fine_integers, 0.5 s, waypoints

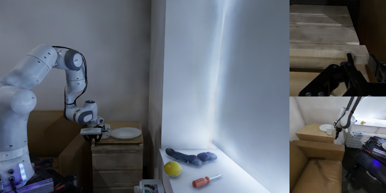R 540 210 27, 15 15 -98, -68 73 1, 33. Camera -204 -845 563, 78 61 -14, 61 -79 1
54030,20967,2721,-10754,27411,1223,3338

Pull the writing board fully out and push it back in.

56907,23458,2521,-10285,27283,1287,26
